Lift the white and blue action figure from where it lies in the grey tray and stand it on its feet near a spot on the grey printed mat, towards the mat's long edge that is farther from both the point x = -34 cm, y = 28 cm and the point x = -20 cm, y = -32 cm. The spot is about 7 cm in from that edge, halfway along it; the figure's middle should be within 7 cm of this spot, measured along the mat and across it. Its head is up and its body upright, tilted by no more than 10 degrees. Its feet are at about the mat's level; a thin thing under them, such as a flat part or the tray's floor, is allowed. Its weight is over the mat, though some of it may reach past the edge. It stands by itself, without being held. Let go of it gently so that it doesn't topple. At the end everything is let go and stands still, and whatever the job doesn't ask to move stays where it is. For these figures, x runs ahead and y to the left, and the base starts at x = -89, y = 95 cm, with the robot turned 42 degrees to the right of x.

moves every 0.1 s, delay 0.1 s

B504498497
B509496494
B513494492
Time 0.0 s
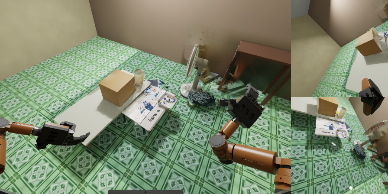C546 R631660392486568572401495485150e631633284 L374694368470542586595508529151e362638277 E500547

B517492491
B519491489
B519491488
B519491488
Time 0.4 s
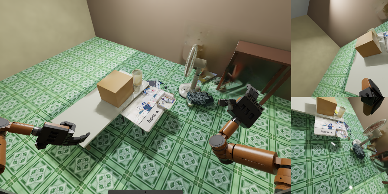C546 R631660392486568572401495485150e630633284 L374694368470542586595508529151e361638276 E500547

B519491488
B519491487
B519491487
B519491487
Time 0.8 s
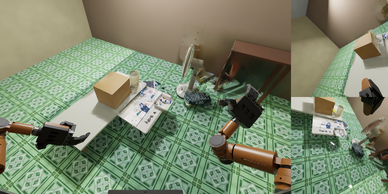C546 R631660392486568572401495485150e630633284 L374694368470542586595508529151e361638276 E500547

B519491488
B519491488
B520491488
B520491487
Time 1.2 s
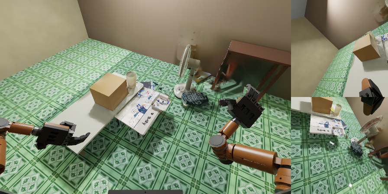C546 R631660392486568572401495485150e630633284 L374694368470542586595508529151e361638276 E500547

B520491487
B520491487
B519491487
B519491487
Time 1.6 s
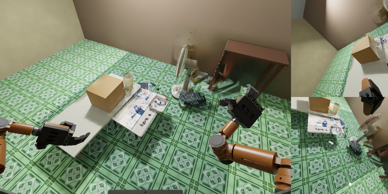C546 R631660392486568572401495485150e630633284 L374694368470542586595508529151e361638276 E500547

B519491488
B519491488
B519491488
B519491488
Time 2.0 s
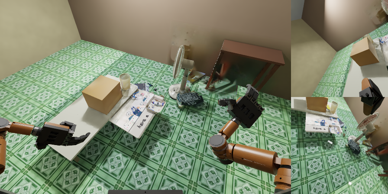C546 R631660392486568572401495485150e630633284 L374694368470542586595508529151e361638276 E500547

B519491487
B519491487
B520491487
B520491487
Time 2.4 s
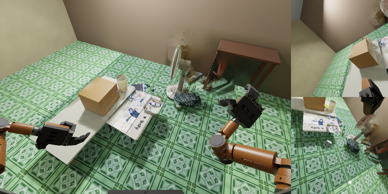C546 R631660392486568572401495485150e630633284 L374694368470542586595508529151e361638276 E500547

B520491488
B519491488
B519491488
B519491488
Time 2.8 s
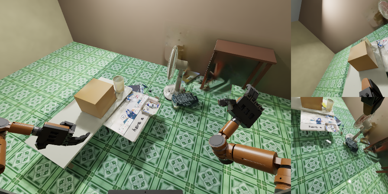C546 R631660392486568572401495485150e630633284 L374694368470542586595508529151e361638276 E500547

B519491488
B519492487
B519492487
B519492487
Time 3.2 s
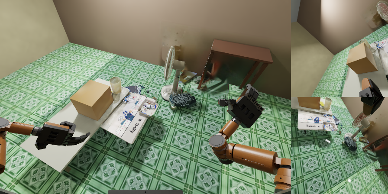C546 R631660392486568572401495485150e630633284 L374694368470542586595508529151e361638276 E500547

B520491487
B520491487
B520491488
B520491488
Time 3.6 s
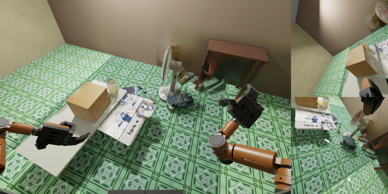C546 R631660392486568572401495485150e630633284 L374694368470542586595508529151e361638276 E500547

B519491488
B519491488
B519491487
B519491487
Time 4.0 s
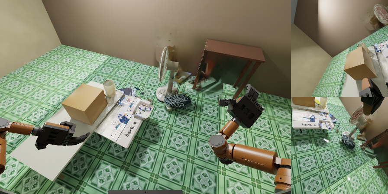C546 R631660392486568572401495485150e630633284 L374694368470542586595508529151e361638276 E500547

B520491487
B520491487
B520491488
B520491488
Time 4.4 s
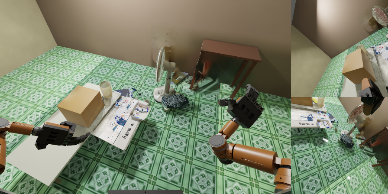C546 R631660392486568572401495485150e630633284 L374694368470542586595508529151e361638276 E500547

B519491488
B519491488
B519491487
B519491487
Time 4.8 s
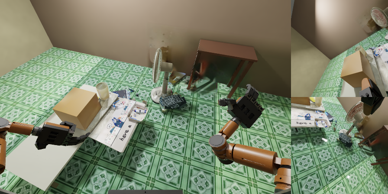C546 R631660392486568572401495485150e630633284 L374694368470542586595508529151e361638276 E500547

B520491487
B520492487
B520492488
B520492488
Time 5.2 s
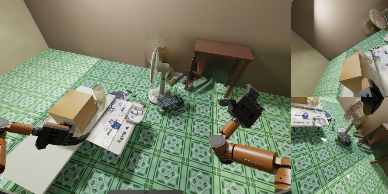C546 R631660392486568572401495485150e630633284 L374694368470542586595508529151e361638276 E500547

B519491488
B519491488
B519491487
B519491487
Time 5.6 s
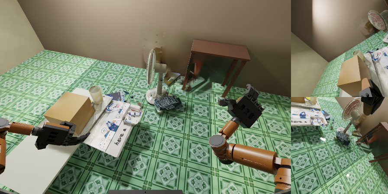C546 R631660392486568572401495485150e630633284 L374694368470542586595508529151e361638276 E500547

B520491487
B520491487
B520491487
B520491487
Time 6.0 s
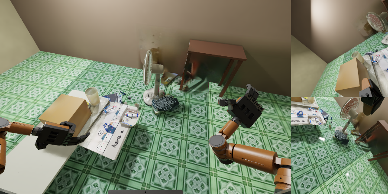C546 R631660392486568572401495485150e630633284 L374694368470542586595508529151e361638276 E500547

B520491488
B519491488
B519492488
B519492488
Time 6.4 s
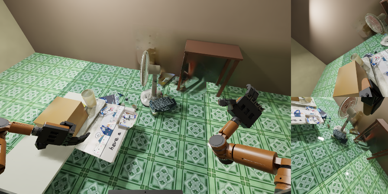C546 R631660392486568572401495485150e630633284 L374694368470542586595508529151e361638276 E500547

B519492487
B520491487
B520491487
B520491487
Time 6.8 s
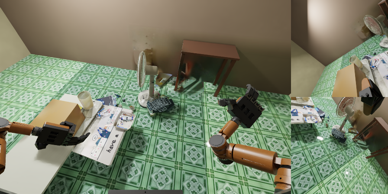C546 R631660392486568572401495485150e630633284 L374694368470542586595508529151e361638276 E500547

B520491488
B520491488
B520491488
B519491487
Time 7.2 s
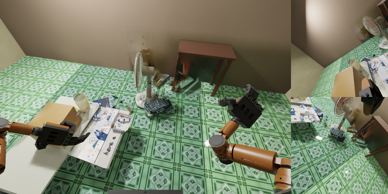C546 R631660392486568572401495485150e630633284 L374694368470542586595508529151e361638276 E500547

B519492487
B519492487
B520492487
B520491488
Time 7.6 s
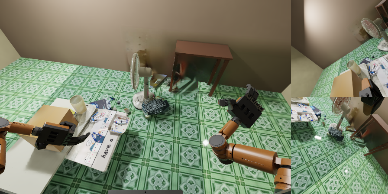C546 R631660392486568572401495485150e631633284 L374694368470542586595508529151e361638276 E500547

B520491488
B520491487
B520491487
B520491488
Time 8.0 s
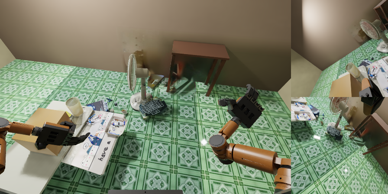C546 R631660392486568572401495485150e630633284 L374694368470542586595508529151e361638276 E500547

B520492488
B519492488
B519492487
B519491487
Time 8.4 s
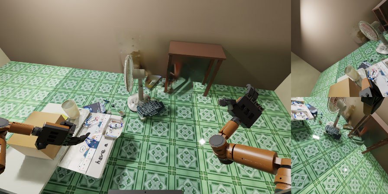C546 R631660392486568572401495485150e631633284 L374694368470542586595508529151e361638276 E500547

B519491487
B520491487
B520491488
B520492488
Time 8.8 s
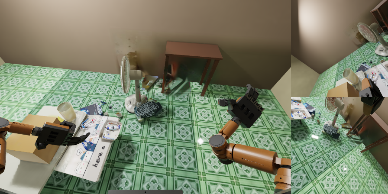C546 R631660392486568572401495485150e630633284 L374694368470542586595508529151e361638276 E500547

B520492488
B520492487
B520491487
B520491487
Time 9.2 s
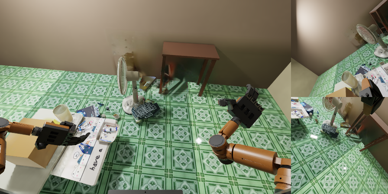C546 R631660392486568572401495485150e630633284 L374694368470542586595508529151e361638276 E500547

B520491487
B520491488
B520492488
B519492488
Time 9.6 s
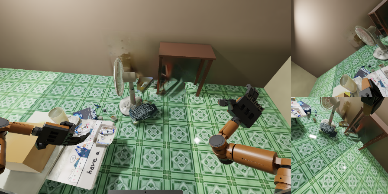C546 R631660392486568572401495485150e630633284 L374694368470542586595508529151e361638276 E500547

B519492487
B519491487
B520491487
B520491487
